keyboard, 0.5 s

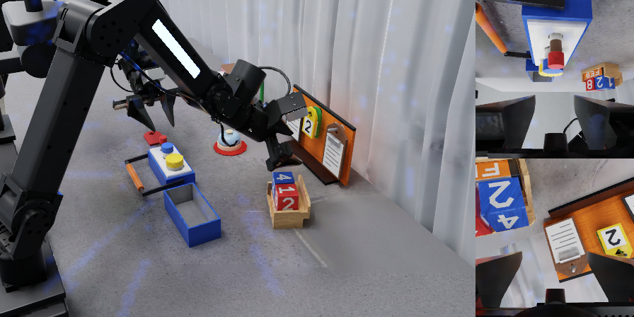R 113 491 839, 73 62 30, -15 -27 95, 82. L -166 493 938, 45 49 -75, 86 -1 51, 43. Camera 611, 0 53 85, 100 0 0

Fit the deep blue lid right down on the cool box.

R> a39 r9 s21 i5 e8 j14 L> d12 r44 s15 k2 q11 l6
